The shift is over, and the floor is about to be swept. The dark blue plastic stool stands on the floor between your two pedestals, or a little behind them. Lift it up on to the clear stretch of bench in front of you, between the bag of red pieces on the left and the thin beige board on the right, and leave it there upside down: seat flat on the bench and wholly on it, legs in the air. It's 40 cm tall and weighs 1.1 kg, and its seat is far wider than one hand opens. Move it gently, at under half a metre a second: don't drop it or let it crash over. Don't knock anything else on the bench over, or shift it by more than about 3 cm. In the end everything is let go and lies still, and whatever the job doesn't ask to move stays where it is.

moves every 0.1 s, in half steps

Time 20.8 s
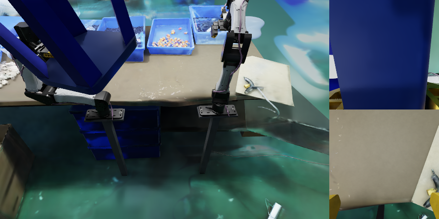C546 R581632513498589546600501503094 L407602412581498441519595523046

L490376553476434448490
L507376569469426454490
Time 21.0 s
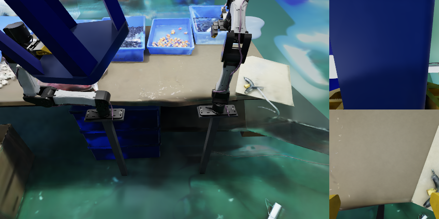C546 R581632513498589546600501503094 L405597412586490449526594524046

L522382584463420457490
L529386596459416461490
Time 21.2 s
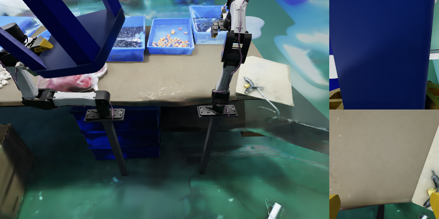C546 R581632513498589546600501503094 L406594414591483462527593524046

L538392607455414462490
L537398613453412462490
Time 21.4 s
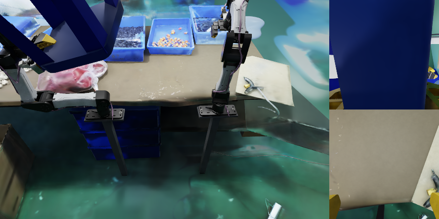C546 R581632513498589546600501503094 L408591418595479479526594522046

R496498504502498502500 L547404620455412460490
R492498505504496502500 L553410622457414459490
